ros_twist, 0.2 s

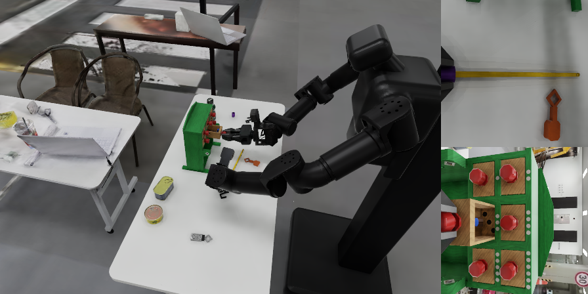R 550 -30 167, 98 3 -18, 3 -100 0, 20. L 504 122 19, -7 -58 -81, -99 12 0, 18. Camera 330 950 1042, 17 -70 -69, -97 -24 0

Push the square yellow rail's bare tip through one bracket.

right_twist: {linear: {x: 0.082, y: 0.003, z: -0.004}, angular: {x: 0.00, y: 0.00, z: 0.00}}
right_gripper: {position: 0.017}
left_twist: {linear: {x: 0.000, y: 0.000, z: 0.000}, angular: {x: 0.00, y: 0.00, z: 0.00}}
left_gripper: {position: 0.000}
